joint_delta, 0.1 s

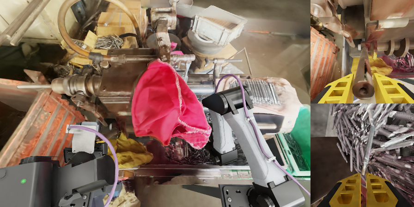R joints 19 168 33 87 -12 67, 271 -178 -221, 54 40 -74, -48 -57 -67, 4. L joints -73 54 28 -51 -41 -66, 149 191 82, 67 3 -74, -2 -100 -6, 26. Camera 48 1 539, 48 1 -88, 1 -100 -1

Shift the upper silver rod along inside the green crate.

R490501499504493498496 L500500500500500500474
